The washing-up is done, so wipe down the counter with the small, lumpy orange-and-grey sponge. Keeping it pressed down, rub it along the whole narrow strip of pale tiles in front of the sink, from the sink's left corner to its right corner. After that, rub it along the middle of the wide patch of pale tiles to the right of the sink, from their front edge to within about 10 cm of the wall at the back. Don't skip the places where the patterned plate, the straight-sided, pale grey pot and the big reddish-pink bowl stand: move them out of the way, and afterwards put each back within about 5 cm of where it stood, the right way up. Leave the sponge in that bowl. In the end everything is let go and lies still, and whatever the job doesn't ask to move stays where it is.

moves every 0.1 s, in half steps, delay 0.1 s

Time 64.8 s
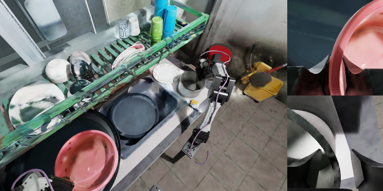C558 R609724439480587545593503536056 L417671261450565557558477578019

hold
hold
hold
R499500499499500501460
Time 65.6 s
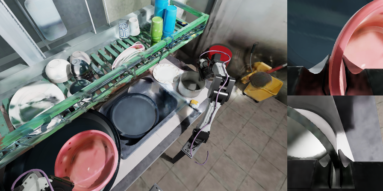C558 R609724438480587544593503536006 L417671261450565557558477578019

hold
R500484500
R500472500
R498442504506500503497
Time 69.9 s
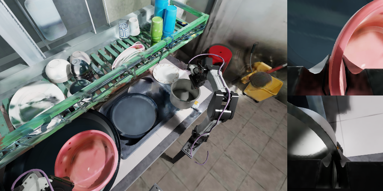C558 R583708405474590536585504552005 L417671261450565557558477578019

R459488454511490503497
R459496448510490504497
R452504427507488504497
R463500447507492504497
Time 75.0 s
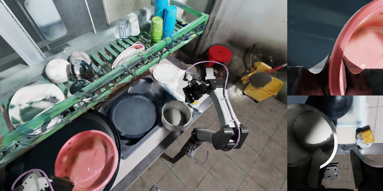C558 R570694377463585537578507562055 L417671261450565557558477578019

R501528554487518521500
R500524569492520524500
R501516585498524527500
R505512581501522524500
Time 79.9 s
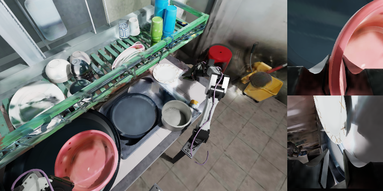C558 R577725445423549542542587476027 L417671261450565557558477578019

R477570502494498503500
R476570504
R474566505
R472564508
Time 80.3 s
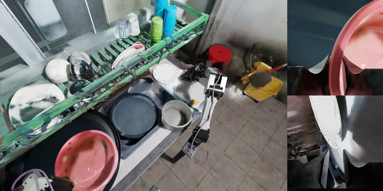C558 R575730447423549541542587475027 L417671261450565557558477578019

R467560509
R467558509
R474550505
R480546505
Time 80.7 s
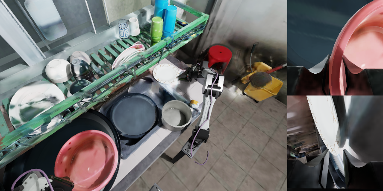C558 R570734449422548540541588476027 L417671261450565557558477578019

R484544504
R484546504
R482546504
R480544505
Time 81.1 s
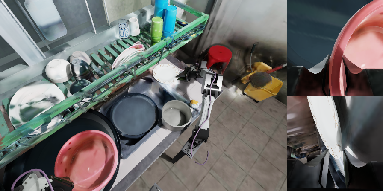C558 R568734450421547540540588475027 L417671261450565557558477578019

R480544505
R486542505
R491540503
R497538503
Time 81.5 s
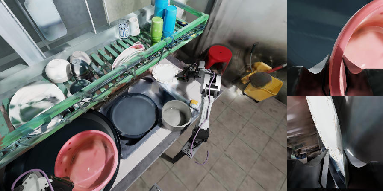C558 R565735450421547539540588475027 L417671261450565557558477578019

R499538501
R499538501
R499538501
R499538501
R499538501
R499534499
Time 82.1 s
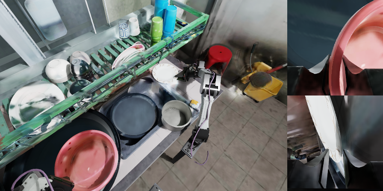C558 R565736451421547540540588475027 L417671261450565557558477578019

R499526496
R500520494
R499520493
R499518493
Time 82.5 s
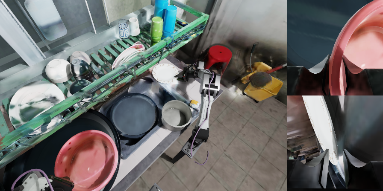C558 R565737452422548540541588475027 L417671261450565557558477578019

R499520493
R499518493
R499520493
R499520493
R499520493
R499520493
R499520493
R499518493497500497474
R499518493497500497474
R500512494499500499487
R503514494496502496495
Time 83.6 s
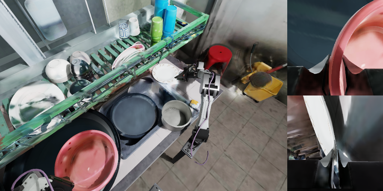C558 R565738451421546540540589476006 L417671261450565557558477578019

R503502494496502496495
R503488494493502496495
R503462494497502500495
R503436494500500506495
R502406496507500516495
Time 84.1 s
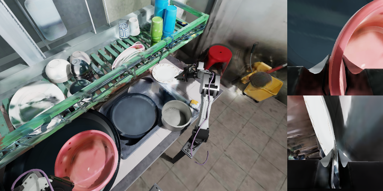C558 R564738451421546541540589477006 L417671261450565557558477578019

R502378496512500524495
R502366496516500529496
R504366499519500529500
R504386502519498523500
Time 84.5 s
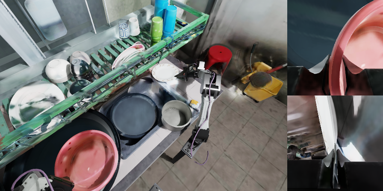C558 R563732450418541541533591475003 L417671261450565557558477578019

R508398506521496516500
R511406506521496510498
R511410503520496509498
R513410505520496509498
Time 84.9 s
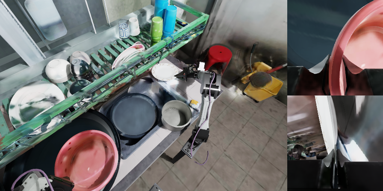C558 R562731450417537542528592473003 L417671261450565557558477578019

R511410503521496508498
R511410503521496508498
R511412503521496508498
R513412502521496508498
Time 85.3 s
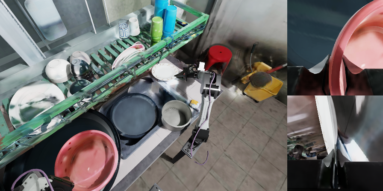C558 R562731450417537542528592473003 L417671261450565557558477578019

R513412502521496508498
R513410502521496508498
R511410503521496508498
R513408505521494508498
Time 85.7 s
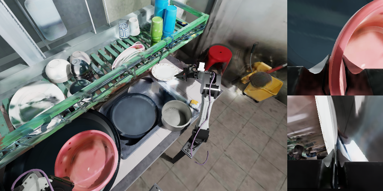C558 R562731450417537542528592473003 L417671261450565557558477578019

R513410505521494508498
R511410503521494508498
R511408503521494508498
R511408503521494508498
R500500500500500500498
hold
R503496500
R503490500
R506474500507498504498
R506462500508496506498
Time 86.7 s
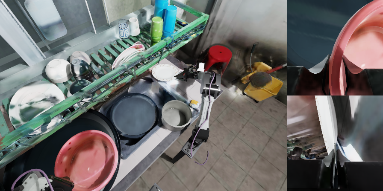C558 R563733450419539543529591471003 L417671261450565557558477578019

R508442500513494507498
R511422503518494510498
R514406503522492512498
R514388503527490513498
R514382503527490513498
R515378505528492512498
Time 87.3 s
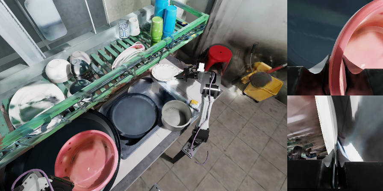C558 R562733450417538542528592471003 L417671261450565557558477578019

R517380506528494509498
R515384507528494509498
R513388507527494508498
R513394507525494509498
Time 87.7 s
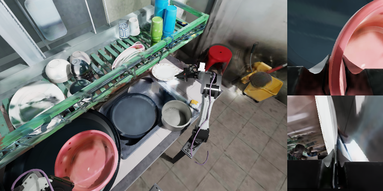C558 R563731450417536542527592473003 L417671261450565557558477578019

R514396506524494508498
R513396507524494508498
R513398507525494506498
R513398507524494508498
R513398507524494508498
R513396507524494508498
R513396507524494508498
R513396507524494508498
R514398506524494508498
R513398507524494508498
R511404506522494506498
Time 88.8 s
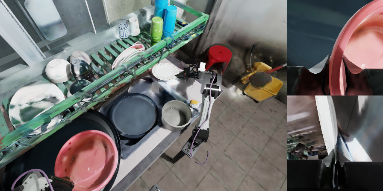C558 R563729450416535542526593474003 L417671261450565557558477578019

R508414506521494505498
R507420504520494506498
R507422504518496505498
R507424504518496505498
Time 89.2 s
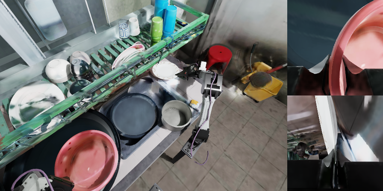C558 R563727450416534542525594476003 L417671261450565557558477578019

R507424504518496505498
R507424504518496505498
R507424504518496505498
R507424504518496505498
R507424504518496505498
R507424504518496505498
R507430504517496503498
R504450504514496503498
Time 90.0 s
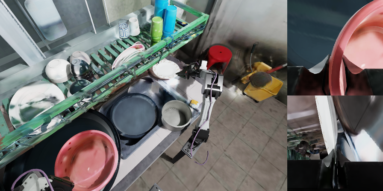C558 R564722450415531543524595479003 L417671261450565557558477578019

R503478503507498502498
hold
R500508500
R500508500
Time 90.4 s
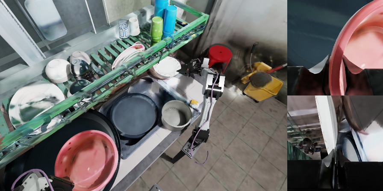C558 R564716451414528543524596484003 L417671261450565557558477578019

R500508500
R500510500
R500508500
R500510500
R500510500
R500510500
R500510500
R485508481500494500498
R471506464500488500498
R453504439499480499498
R443502422499474499498
R427502409497470500498
R435508423494474500498
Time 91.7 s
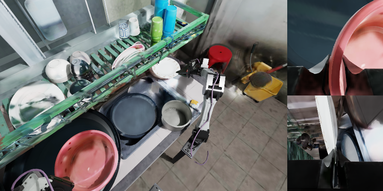C558 R561715446412528539525596489003 L417671261450565557558477578019

R437514419492474500498
R440516416492474500498
R435516402489470500498
R443512417490474501498
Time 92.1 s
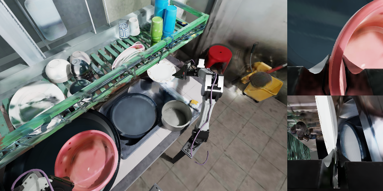C558 R553714437409528529527596493003 L417671261450565557558477578019

R443508414490472501498
R441510407487472501498
R438510397487468501498
R446510408486474502498
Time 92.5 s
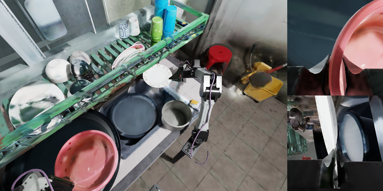C558 R545714429406529519529596498003 L417671261450565557558477578019

R446510405486472502498
R447510401484470501498
R442510392484466501498
R450506407484472501498
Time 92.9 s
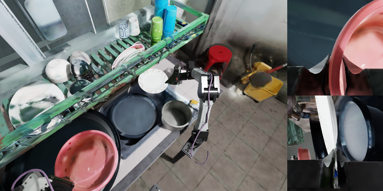C558 R537714419405530507530595503003 L417671261450565557558477578019

R450504404484470501498
R453502398484470501498
R446502388484466501498
R457502403482472501498
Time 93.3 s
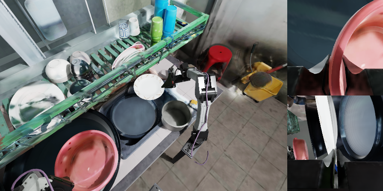C558 R529714410405531493530595508003 L417671261450565557558477578019

R459502399482470501498
R462504396480468500498
R458506389480464500498
R453506381480460497498
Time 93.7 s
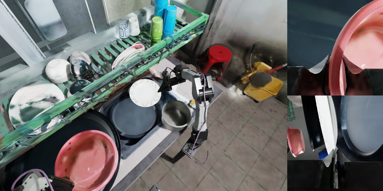C558 R522714399407531480528595514003 L417671261450565557558477578019

R455510380479458495498
R464510393479462495498
R472516395479464492498
R476524390476464490498
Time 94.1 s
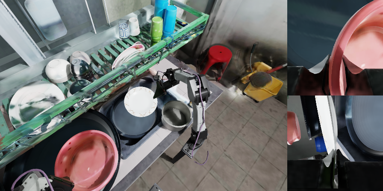C558 R514713386412531463523595522003 L417671261450565557558477578019

R479528388473462487498
R483532381474462484498
R489534378474462481498
R495534375475462480498
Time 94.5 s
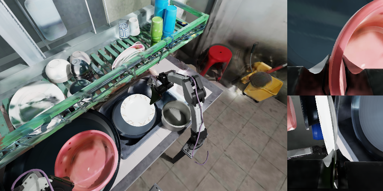C558 R507714374420530448517594528003 L417671261450565557558477578019

R505532395472472480498
R511532393472472477498
R514530390474472475498
R514528376475468474498
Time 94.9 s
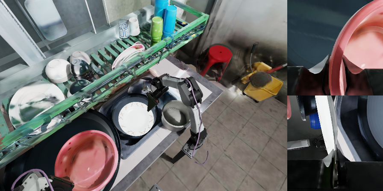C558 R503716362428530438513594531003 L417671261450565557558477578019

R517524393477474475498
R520520396481474477498
R520516399485476481498
R518516389489472483498
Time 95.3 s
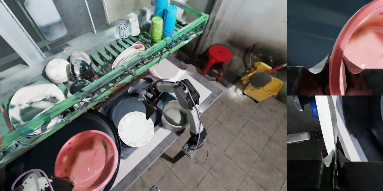C558 R502719348438530428514595528003 L417671261450565557558477578019

R517510404489476483498
R516514407491476481498
R518522408491478481498
R520530396491476479498
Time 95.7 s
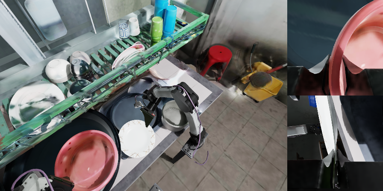C558 R501720336447530421509595530003 L417671261450565557558477578019

R519524410491478479498
R516534421492482480498
R514542434495486480498
R519546435495486480498
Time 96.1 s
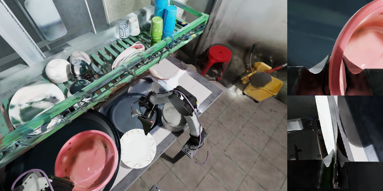C558 R500724324456531416507595532003 L417671261450565557558477578019

R517550442495488480498
R518550458496492479498
R522550471495496477498
R523552475494496476498
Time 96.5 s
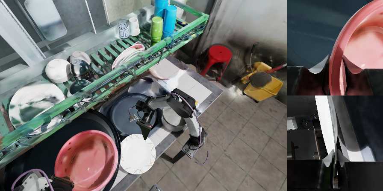C558 R498728319459532415504594534003 L417671261450565557558477578019

R528552474494496473498
R530554471492494472498
R532552470491494470498
R533552471491496470498
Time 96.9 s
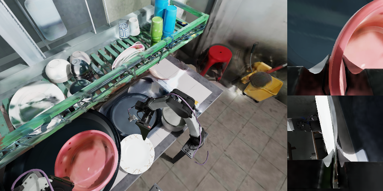C558 R497730319458533415503593536003 L417671261450565557558477578019

R533552471491496470498
R533554471492496472498
R535550470491496470498
R536544471489496471498
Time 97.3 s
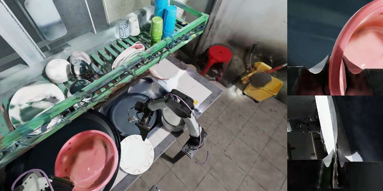C558 R496732319458534416503593536003 L417671261450565557558477578019

R537540473489496471498
R537538473489494471498
R539538471489494471498
R537536473489496471498
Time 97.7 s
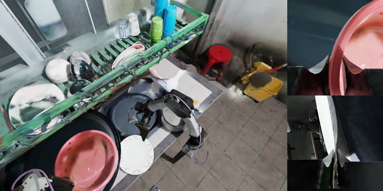C558 R496733319458534416503593536003 L417671261450565557558477578019

R537534473489496471498
R537534473489496471498
R537534473489494471498
R537534473491494473498
R537532473489496471498
R537532473489496471498
R537532473489496471498
R537532473491494473498
R537532473491494473498
R536530474491496473498
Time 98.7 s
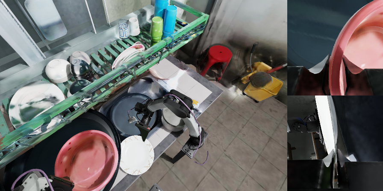C558 R496735318459534415505593536003 L417671261450565557558477578019

R533522477491496476498
R534520478491496476498
R532520478492496477498
R532520478492496477498
R532520478492496477498
R532520478492496477498
R532520478492496477498
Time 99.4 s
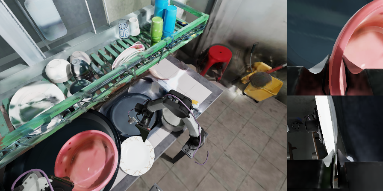C558 R497735318460535415506593535003 L417671261450565557558477578019

R530520482491498479498
R524516488495498483498
R517512495497498489498
R511508497502498493498
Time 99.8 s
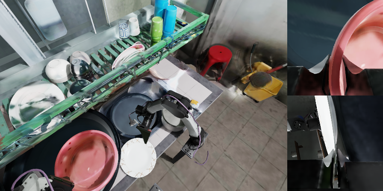C558 R499737315463533413512594531003 L417671261450565557558477578019

R510508499503498494498
R508508500503498494498
R508508500503498494498
R508508500503498494498
R508508500503498494498
R508508500503498494498
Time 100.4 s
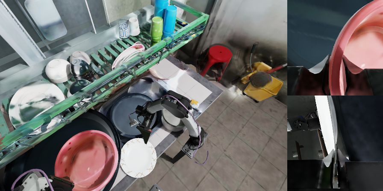C558 R500737315463533413513594530003 L417671261450565557558477578019

R508508500
R506508500
R504508502
R504508502
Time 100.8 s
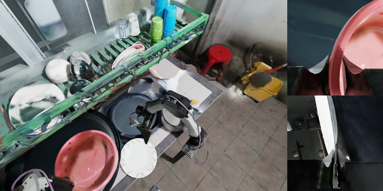C558 R500737315464533413513594530003 L417671261450565557558477578019

R504508502
R504508502
R504508502
R504508502
R504508502506500497526
R503508500507500496526
R501506501510500496520
R499504501516500496500
R499508501521500496500
